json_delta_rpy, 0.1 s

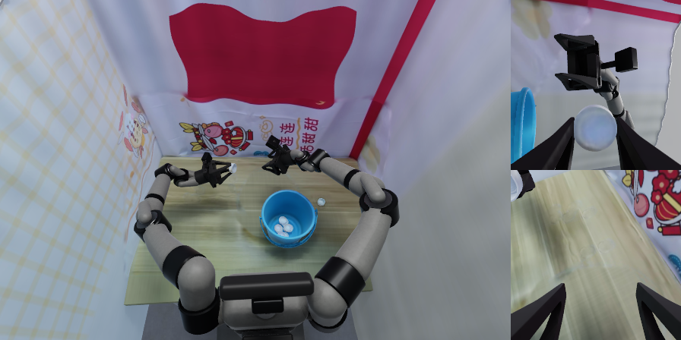R 534 -54 249, 31 71 -63, 90 -43 -4, 60. L 498 96 272, 15 -96 23, 11 25 96, 35. Camera -106 23 1179, 54 -2 -84, -5 -100 -1

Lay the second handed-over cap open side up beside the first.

{"right": {"position": {"x": -2.4, "y": 10.5, "z": 5.4}, "rotation": {"roll": 2.2, "pitch": -1.5, "yaw": 0.4}, "grip": 0.67}, "left": {"grip": 0.22}}
